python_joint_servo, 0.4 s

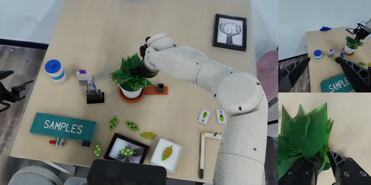R joints 7 -79 -34 -63 136 45 -14, 524 25 93, 15 28 -95, 50 -85 -17, 16. L joints 129 -42 -152 -120 -39 53 -48, 356 415 285, 77 -29 -57, -34 -94 1, 80. Camera 20 -25 988, 43 6 -90, 13 -99 0
right.servo_j([0.118, -1.386, -0.598, -1.107, 2.377, 0.778, -0.237])
right.gripper.move(0.016)
left.servo_j([2.251, -0.738, -2.654, -2.090, -0.683, 0.931, -0.836])
left.gripper.move(0.080)

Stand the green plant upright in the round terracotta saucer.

right.servo_j([0.188, -1.333, -0.589, -1.192, 2.415, 0.802, -0.272])
